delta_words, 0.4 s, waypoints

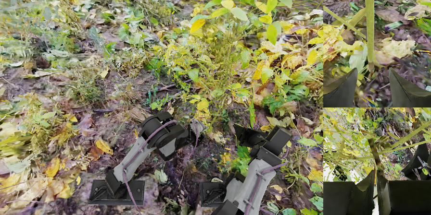R 306 725 366, -3 57 82, -30 78 -55, 3. L 196 900 418, 84 19 51, 52 -1 -85, 45. Camera 981, -1 84 54, 100 2 0

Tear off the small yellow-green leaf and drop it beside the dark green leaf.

R right 22 down 47 near 11 tipnear 12 cw 2 tipright 3 close 2 L left 22 up 20 near 9 tipaway 1 cw 1 close 1
